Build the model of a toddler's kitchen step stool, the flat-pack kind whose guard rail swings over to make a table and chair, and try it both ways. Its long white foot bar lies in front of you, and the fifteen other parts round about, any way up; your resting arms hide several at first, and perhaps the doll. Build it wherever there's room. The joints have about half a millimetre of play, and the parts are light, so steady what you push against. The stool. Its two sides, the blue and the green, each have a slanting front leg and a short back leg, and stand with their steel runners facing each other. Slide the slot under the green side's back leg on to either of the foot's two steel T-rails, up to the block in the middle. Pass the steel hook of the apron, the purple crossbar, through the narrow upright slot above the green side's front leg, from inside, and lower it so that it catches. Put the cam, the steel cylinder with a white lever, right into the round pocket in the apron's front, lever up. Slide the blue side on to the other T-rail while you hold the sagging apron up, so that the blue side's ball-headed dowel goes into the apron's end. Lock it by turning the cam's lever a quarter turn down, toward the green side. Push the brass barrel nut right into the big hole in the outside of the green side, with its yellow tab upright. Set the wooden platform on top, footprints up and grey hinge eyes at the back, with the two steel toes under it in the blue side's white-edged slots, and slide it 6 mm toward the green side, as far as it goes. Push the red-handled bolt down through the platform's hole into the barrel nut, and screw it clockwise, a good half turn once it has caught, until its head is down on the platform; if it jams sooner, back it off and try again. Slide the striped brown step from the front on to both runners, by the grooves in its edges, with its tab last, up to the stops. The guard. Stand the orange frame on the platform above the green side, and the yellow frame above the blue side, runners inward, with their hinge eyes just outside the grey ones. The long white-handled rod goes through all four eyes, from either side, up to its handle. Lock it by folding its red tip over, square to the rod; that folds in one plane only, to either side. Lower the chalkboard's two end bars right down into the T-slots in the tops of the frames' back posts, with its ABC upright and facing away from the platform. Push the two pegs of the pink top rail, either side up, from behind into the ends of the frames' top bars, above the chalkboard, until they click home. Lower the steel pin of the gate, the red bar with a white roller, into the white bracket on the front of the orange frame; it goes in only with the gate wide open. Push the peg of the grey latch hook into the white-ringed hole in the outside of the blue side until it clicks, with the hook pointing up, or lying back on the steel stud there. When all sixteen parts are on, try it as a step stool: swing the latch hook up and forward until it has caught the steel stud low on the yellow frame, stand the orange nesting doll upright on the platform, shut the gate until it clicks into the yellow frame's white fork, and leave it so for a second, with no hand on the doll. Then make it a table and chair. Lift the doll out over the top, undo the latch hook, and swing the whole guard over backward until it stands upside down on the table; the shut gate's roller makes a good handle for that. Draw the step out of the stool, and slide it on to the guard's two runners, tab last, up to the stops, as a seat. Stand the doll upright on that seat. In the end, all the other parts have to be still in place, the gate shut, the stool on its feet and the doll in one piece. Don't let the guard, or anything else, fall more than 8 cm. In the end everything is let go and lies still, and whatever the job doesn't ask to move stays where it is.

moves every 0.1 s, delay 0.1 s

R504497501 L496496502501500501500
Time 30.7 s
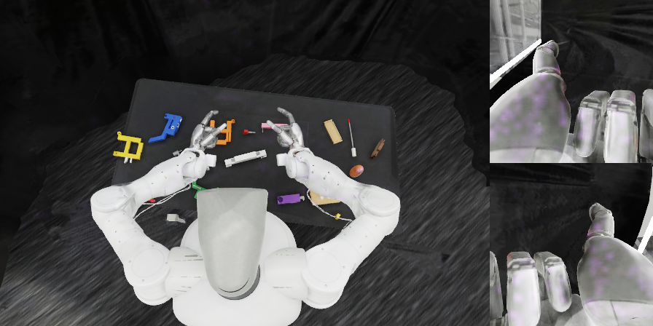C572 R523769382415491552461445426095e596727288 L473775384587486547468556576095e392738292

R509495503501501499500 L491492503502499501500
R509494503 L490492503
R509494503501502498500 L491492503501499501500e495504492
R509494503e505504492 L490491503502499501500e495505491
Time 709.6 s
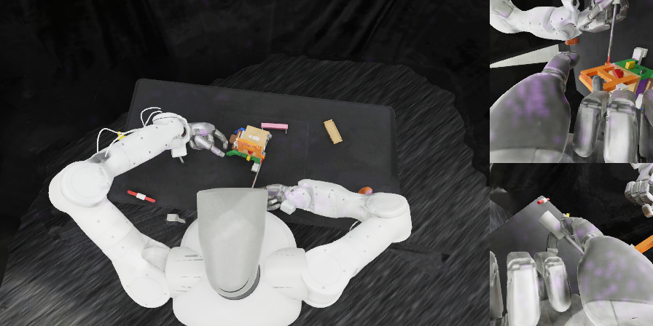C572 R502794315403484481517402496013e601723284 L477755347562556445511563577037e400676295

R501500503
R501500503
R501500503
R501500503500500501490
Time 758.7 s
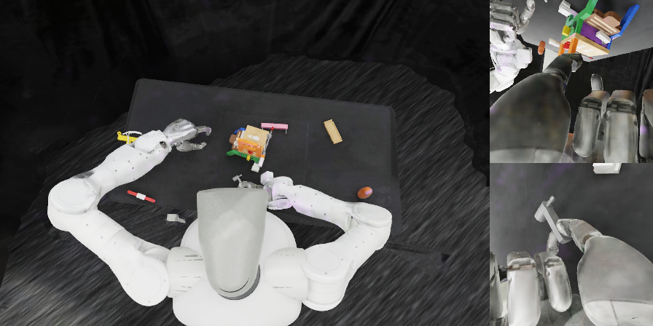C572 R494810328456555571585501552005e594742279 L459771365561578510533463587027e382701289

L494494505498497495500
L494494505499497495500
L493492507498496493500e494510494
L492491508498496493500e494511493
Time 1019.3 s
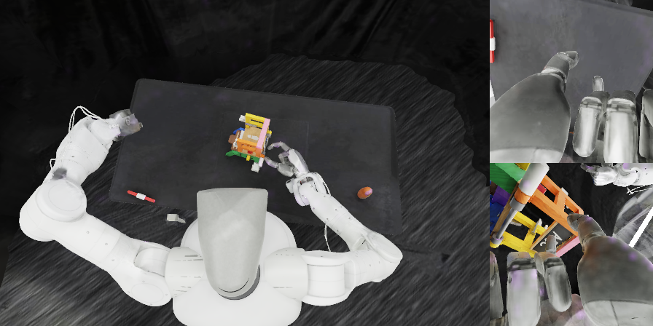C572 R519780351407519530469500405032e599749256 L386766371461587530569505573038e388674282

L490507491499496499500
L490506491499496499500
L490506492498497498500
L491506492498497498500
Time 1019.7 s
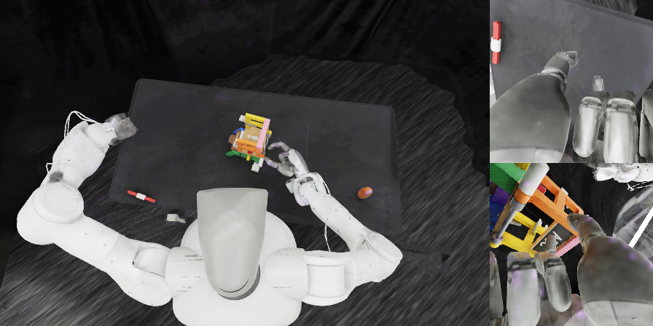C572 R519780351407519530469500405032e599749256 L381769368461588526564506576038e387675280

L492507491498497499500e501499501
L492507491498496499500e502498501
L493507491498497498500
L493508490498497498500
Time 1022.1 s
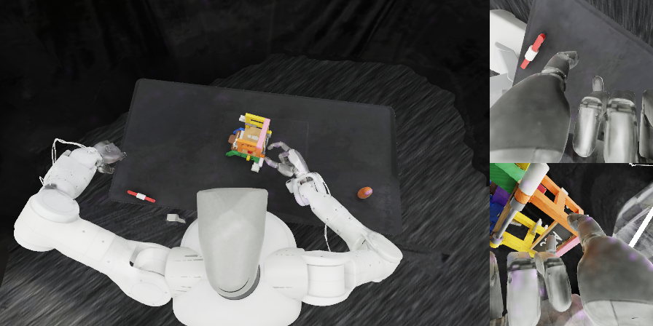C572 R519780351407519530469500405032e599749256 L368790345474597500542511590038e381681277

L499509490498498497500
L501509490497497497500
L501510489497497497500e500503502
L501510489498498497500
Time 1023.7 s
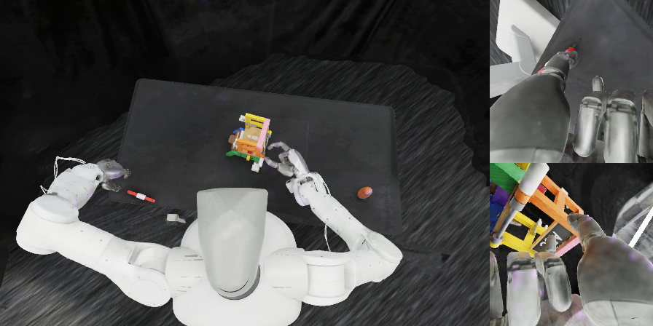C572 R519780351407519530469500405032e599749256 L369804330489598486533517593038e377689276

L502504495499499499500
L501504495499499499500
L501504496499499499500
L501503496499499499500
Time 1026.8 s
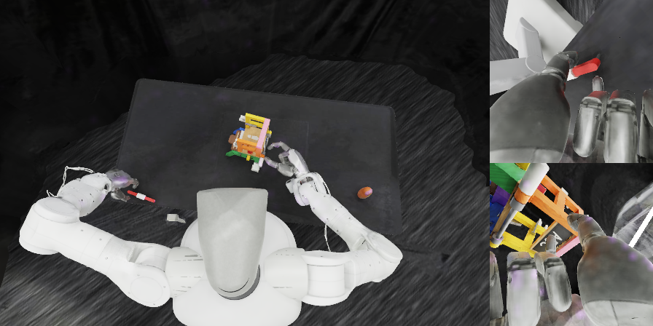C572 R519780351407519530469500405032e599749256 L376814321496598480529520593038e375694276

L502502500500500500495
L502502499500500500495
L502503499
L502503499
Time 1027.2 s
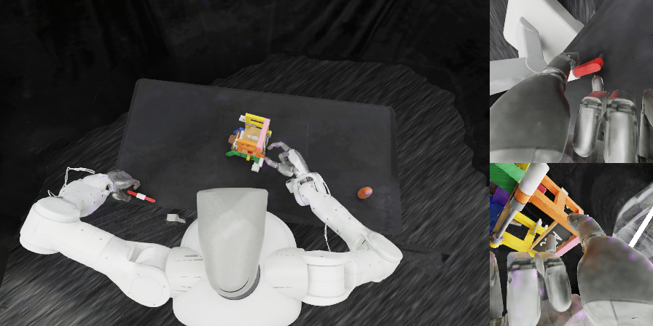C572 R519780351407519530469500405032e599749256 L377815321496598480529520593033e375694276

L502503499
L503502499
L503502499
L501502499
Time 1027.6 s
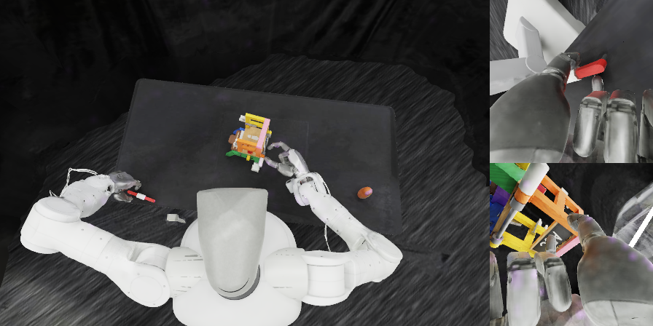C572 R519780351407519530469500405032e599749256 L378816320496598480529521593033e375695276

L501502499500500500493
L502502500500500500493
L502502500501500500490
L502502500501500501493
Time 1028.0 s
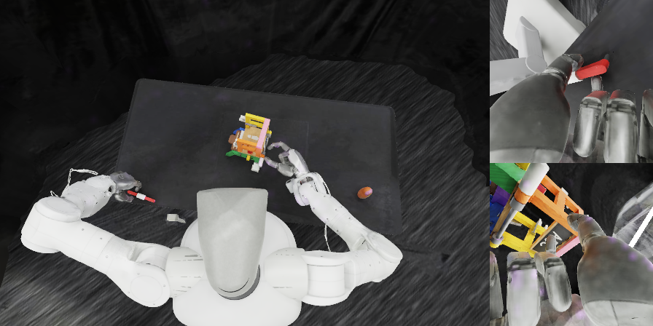C572 R519780351407519530469500405032e599749256 L379816320496598480529520593024e375695276

L501502499500500501494
L501502499
L500501500500501500485
L500500500500501500486
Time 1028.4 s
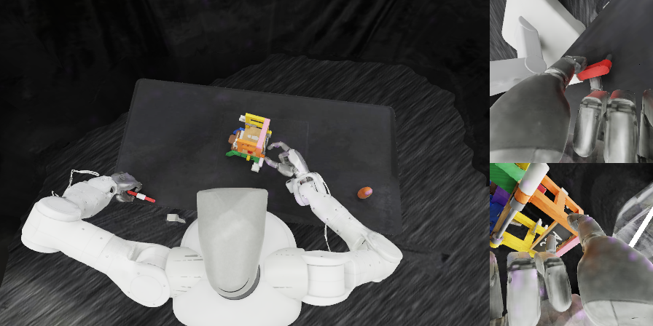C572 R519780351407519530469500405032e599749256 L380817320495598480529520594012e375695277

L500500500500500500493
L500500500500500500493
L499500501500500500493
L500500500
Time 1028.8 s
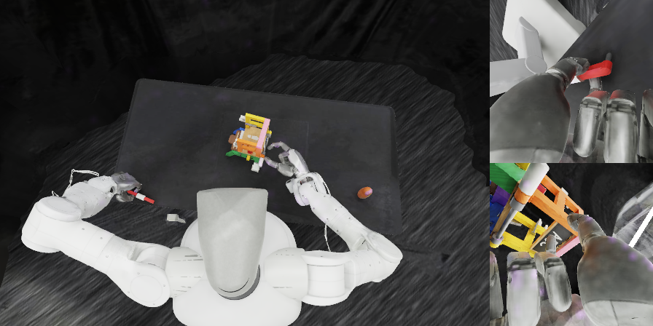C572 R519780351407519530469500405032e599749256 L379817320495598480530520593009e375695277

L500500500
hold
hold
hold
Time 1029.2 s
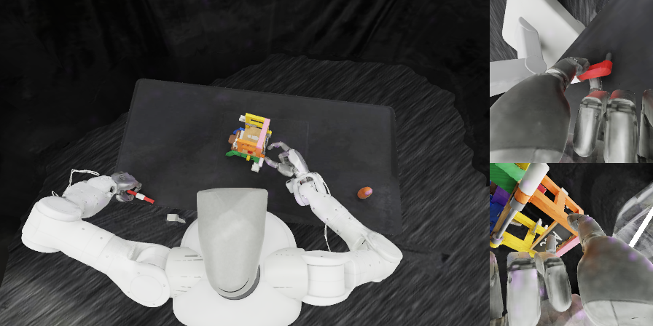C572 R519780351407519530469500405032e599749256 L379817320495598480530520593009e375695277

hold
L501495502
L501491504
L500489507
L500489509
L500489509
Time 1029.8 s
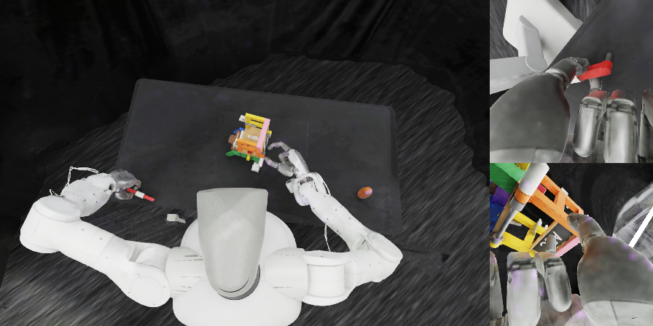C572 R519780351407519530469500405032e599749256 L380814322495598480529520593009e376693276

L500489508
L500490508
L501490508
L500494505
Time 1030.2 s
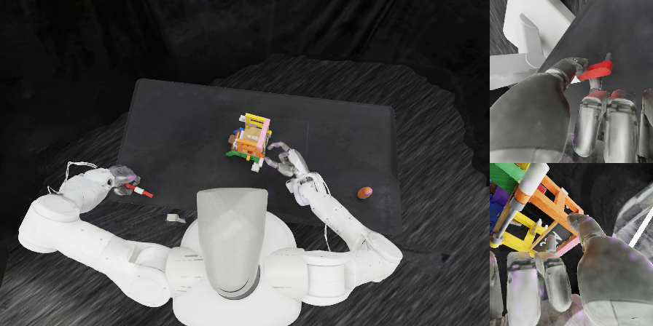C572 R519780351407519530469500405032e599749256 L380809325495598480529520593009e377691277

L500498502
hold
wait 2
R502500499499499500500 L506499500501501500494
R503500498497498500500 L511497501501502501494
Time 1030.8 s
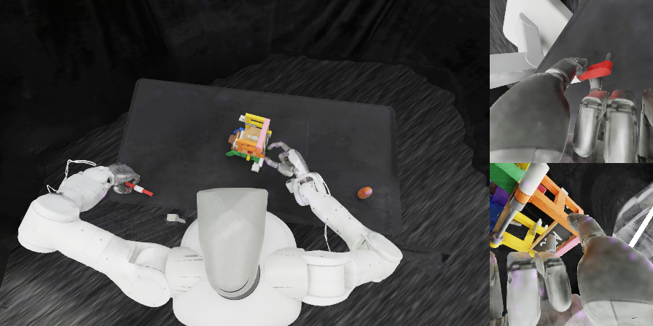C572 R519780351407519530469499405032e599749256 L381808326495598480530520593009e377690277

R502499498497497499500 L512496502
R502499498497497499500 L512497502501502501494
R503500498496497499500 L512497502502503501494
R503500498496497499500 L513496502502503501494
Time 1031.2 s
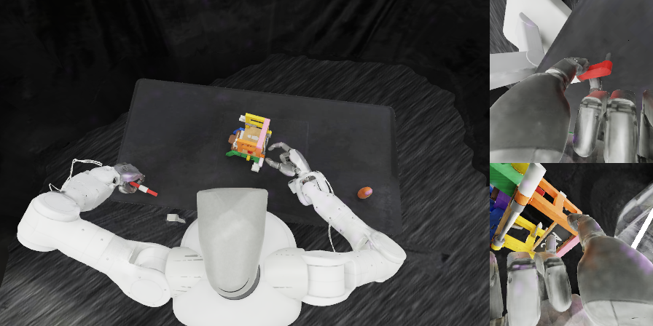C572 R520780350406521525473495404032e601747256 L386807327494598482532519593009e378688278

R503499498497498499500 L513496502
R503499497497498499500 L513496502501502501494
R503500497496497500500 L513496502502503501494
R503500498496497500500 L513496502502503501494
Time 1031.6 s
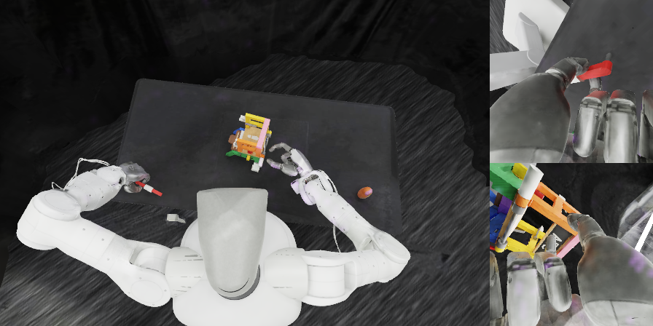C572 R522779349405523520477490403032e603744256 L392806327492598484535518592009e380685278

R502500499 L509497502
R502499499498498499500 L509497502501502501494
R502499498497497499500 L512497502
R503499498497497499500 L513496502502502501494
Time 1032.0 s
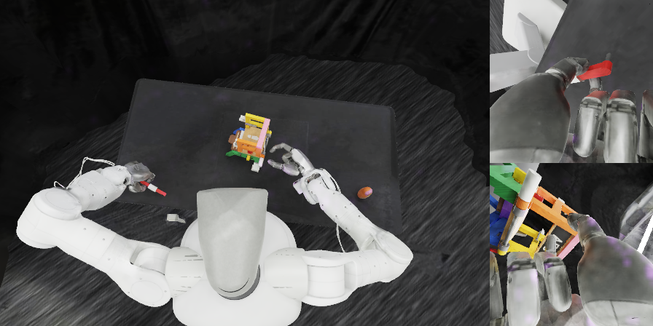C572 R522779348404525516480486403032e604742256 L397804327491599486538517591009e381683279

R503500498496498499500 L513496502502503501494
R503500498496498499500 L513496502502503501494
R503499497497497499500 L513496502
R503499497497497499500 L513496503501502501494
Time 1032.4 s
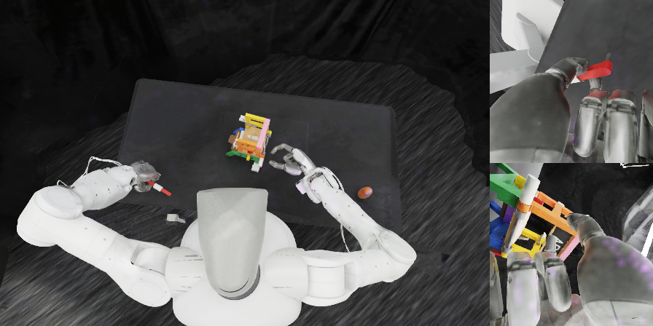C572 R524779347404527511484481403032e605740256 L402803328489599489541515590009e382682280

R503500498496497499500 L513496503502503501494
L508498501
R502500499498499500500 L508498501
R502500498497498499500 L512497502501502501494
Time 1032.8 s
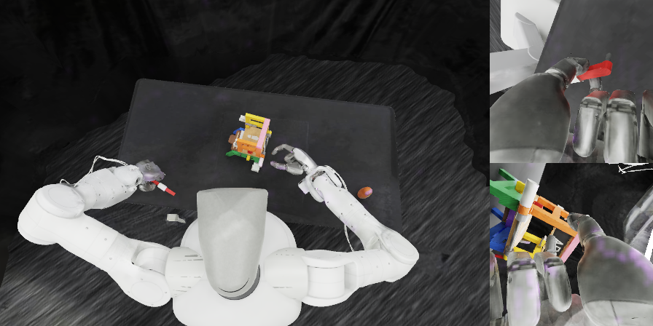C572 R525779346404528506487477403032e606739256 L407802328488599490543514589009e384680281

R503499498497497499500 L513496502502503501494e508494507
R503499498497497499500 L513496502502503501494
R503499498496497499500 L513496502
R503500498496497499500 L513496502501502501494
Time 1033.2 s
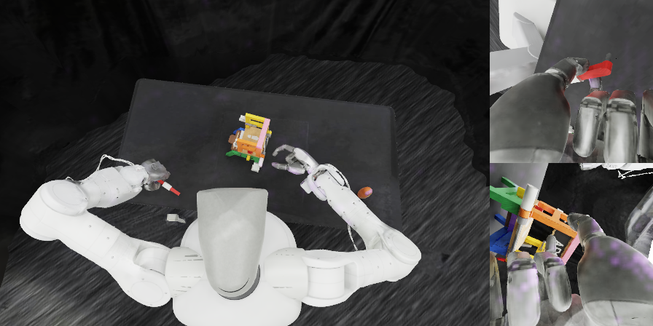C572 R526779345404529501491473404032e607737256 L412800329487599493546512588009e386678283

R503500498497498499500 L513497502501502501494
R503500498497498499500 L513497502502503501494
R502500498498498500500 L508498501
R502500498497498500500 L508497501
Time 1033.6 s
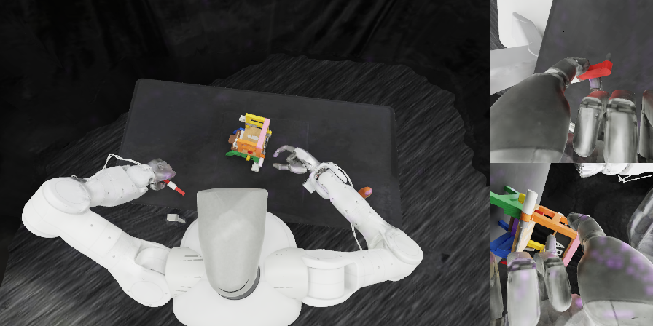C572 R527779344405530496494468405032e608735257 L418799329485599495549511587009e388677284

R502499498497498499500 L512496502501502500494
R503499498497497499500 L514496502501503501494
R503499498496497499500 L513497502501502501494
R503500498496498499500 L513497502502502501494
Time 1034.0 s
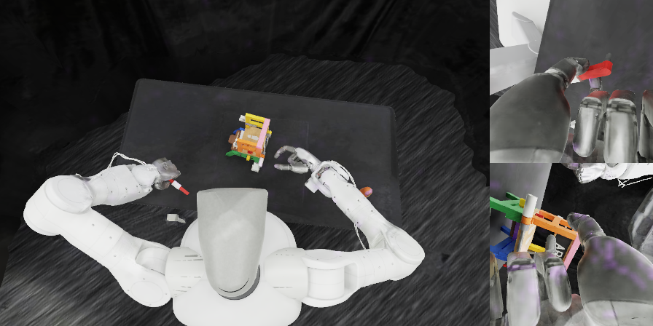C572 R528778343405531491497464407032e608734257 L423797330485599497551511585009e390676285

R502500498497497499500 L513497502502502501494
R503500498497497499500 L513496501501503501494
R503500497496497499500 L513496501501503501494
R502500498 L508498502
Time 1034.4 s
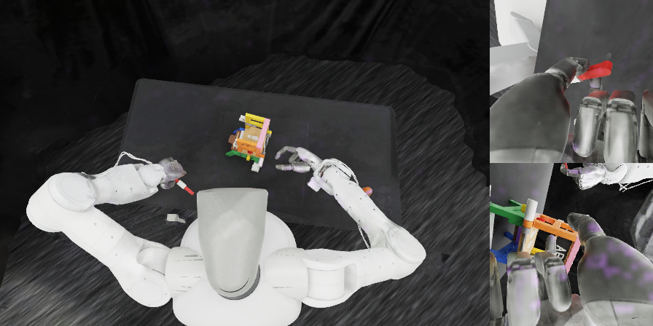C572 R529778342406531485501459409032e608733258 L428796330484599499554509584009e392675287

R502500499498499500500 L508498501501501500494
R502500498497498499500 L512497502502501501494
R503500498496497499500 L514496502502502501494
R503500498496497499500 L513497501501503501494
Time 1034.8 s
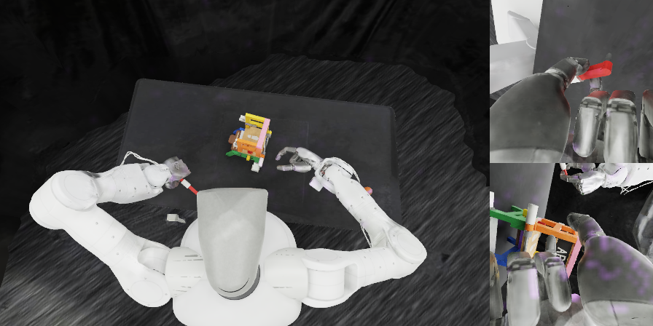C572 R530778341407531481503455411032e609733258 L433795330483598502556508583009e394674288

R503500497497497499500 L513497502
R503500497497497499500 L513496502501502501494
R503500498496498499500 L513496502502503501494
R502499498496498499500 L513497502502503501494
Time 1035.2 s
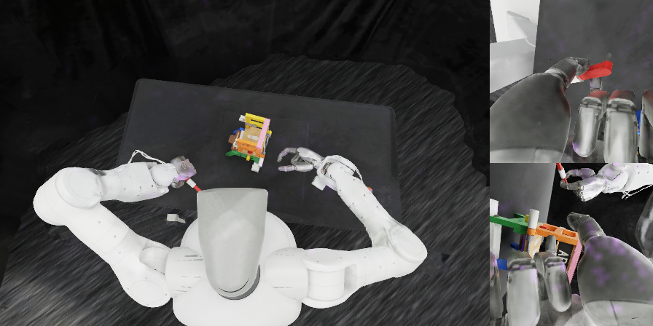C572 R531778340408531475506451413032e609732259 L439793331482598504558508581009e396673290

R501500499 L508498501
R502500499498498500500 L508498501
R503500497497497500500 L512497501501501500494
R503500497497497499500 L514497501502503501494
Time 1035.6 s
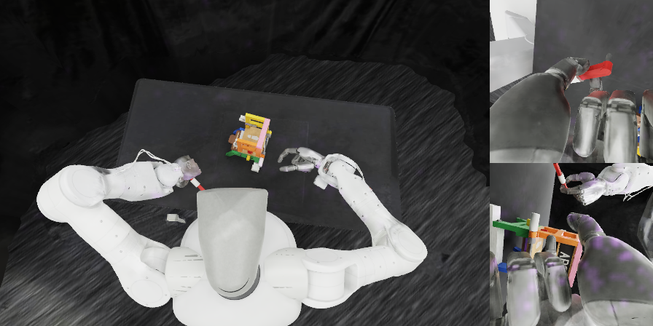C572 R532778339409531471509447416032e609732260 L443792331481598506560507580009e398673291

R502500498497497499500 L513496502502503501494
R502499498496498499500 L513496502
R502500498496498499500 L513497502501502501494
R503500498497497499500 L514497501501503501494
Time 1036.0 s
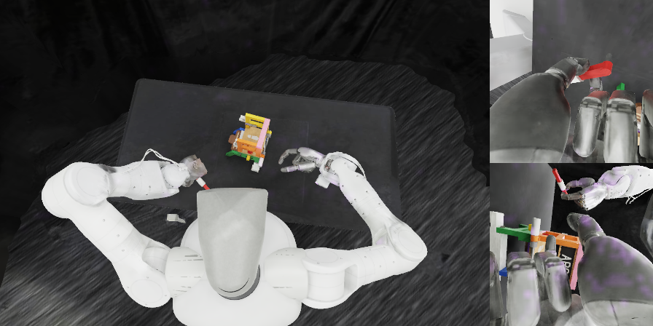C572 R533778338411530466511442419032e609731261 L449791332481598509563506577009e401672293

R503500497496497499500 L514496501502502501494
R502500498498498500500 L508498501
R501500499498498500500 L508498501501502501494
R502500498497498499500 L511497502
